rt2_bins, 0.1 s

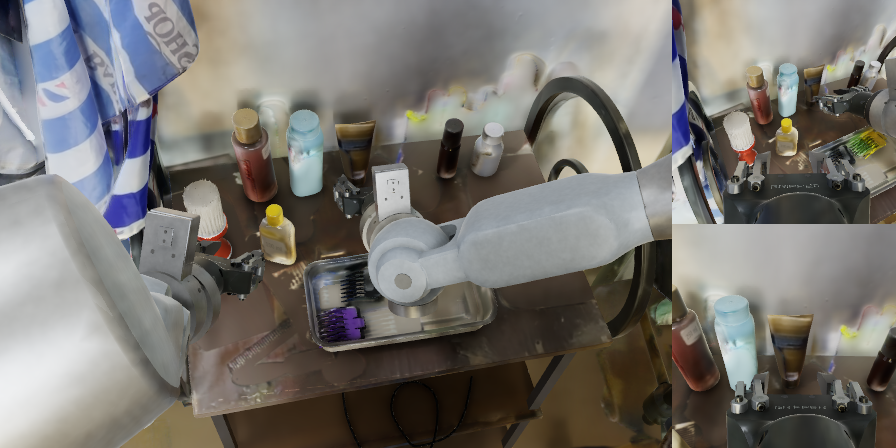R 635 72 96, 84 4 -54, 4 -100 0, 58. L 445 250 229, 68 -24 -69, -34 -94 0, 48. Camera -10 184 957, 55 -6 -84, -11 -99 0

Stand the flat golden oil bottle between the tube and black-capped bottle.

0 128 127 128 128 128 128 108 128 128 128 128 128 128 135
